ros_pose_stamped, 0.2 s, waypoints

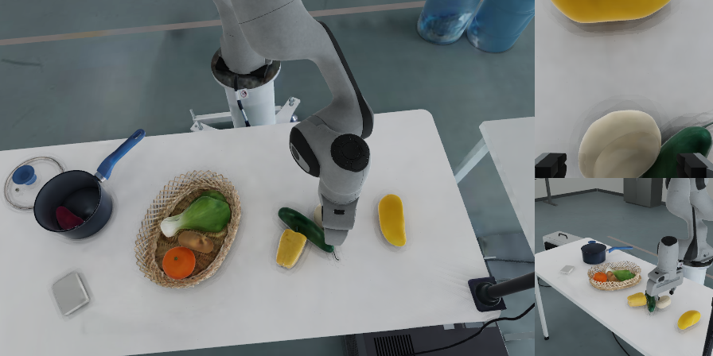R 497 385 73, -1 0 -100, 99 16 -1, 77. Camera 836 356 895, -42 -16 -89, -26 96 -5
pose: {position: {x: 0.4975, y: 0.3851, z: 0.0734}, orientation: {x: -0.650, y: -0.760, z: 0.001, w: 0.002}}
gripper: {position: 0.0769}

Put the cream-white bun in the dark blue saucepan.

pose: {position: {x: 0.4994, y: 0.3856, z: 0.0654}, orientation: {x: -0.652, y: -0.758, z: 0.001, w: 0.004}}
gripper: {position: 0.0780}
